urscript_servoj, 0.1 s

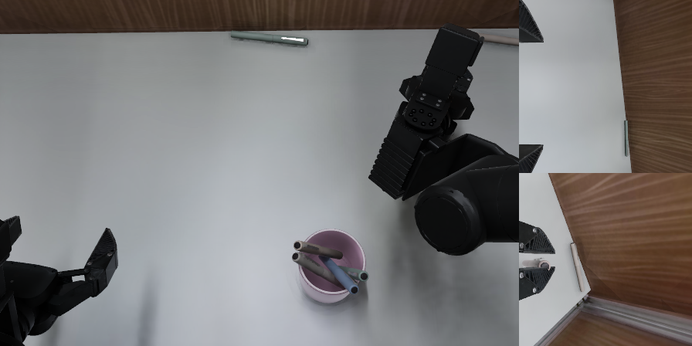R joints -95 -33 139 -99 -126 -43 -66, 608 -269 158, 75 -40 -52, -46 -89 2, 17. L joints 22 18 17 -160 47 80 21, 373 235 204, 80 -9 -60, -13 -99 -2, 108. Camera 167 -25 872, 37 4 -93, 1 -100 -4
servoj([-1.6579, -0.5686, 2.4327, -1.7304, -2.1918, -0.7530, -1.1460]) # right
rq_move(216) # right
servoj([0.3847, 0.3078, 0.2995, -2.7922, 0.8154, 1.3928, 0.3600]) # left
rq_move(0) # left

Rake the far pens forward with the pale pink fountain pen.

servoj([-1.6412, -0.5865, 2.4631, -1.7069, -2.1549, -0.7707, -1.1085]) # right
rq_move(255) # right
